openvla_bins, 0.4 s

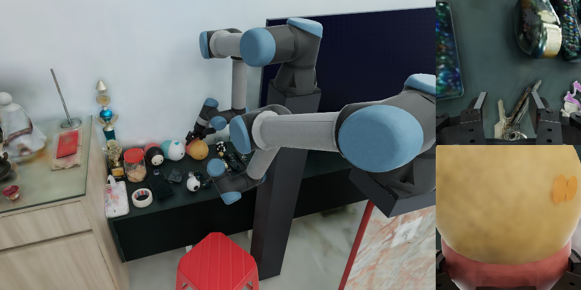R -146 -6 1718, -39 77 50, -64 16 -75, 84. L 9 166 1478, 6 26 96, 90 -42 6, 38. Camera 1212, 0 -81 -59

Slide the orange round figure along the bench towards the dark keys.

137 134 120 127 152 118 254 128 128 128 128 128 128 113
